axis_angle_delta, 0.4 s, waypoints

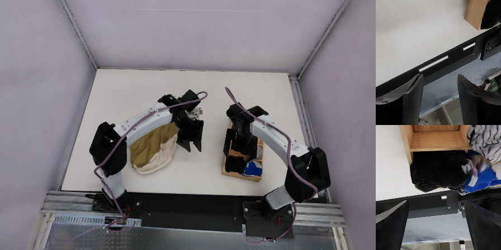R 185 -175 115, -3 -1 -100, -18 -98 2, 70. L 213 -2 145, -8 -43 -90, -13 -89 44, 40. Camera -168 7 973, 50 3 -87, 5 -100 0

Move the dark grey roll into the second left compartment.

right position: 13.4 -2.7 -0.1; rotation: 0.55 -0.83 -0.14 0.8; gripper: 7.1
left position: 0.0 0.0 0.0; rotation: -0.68 -0.73 -0.09 0.1; gripper: 4.0
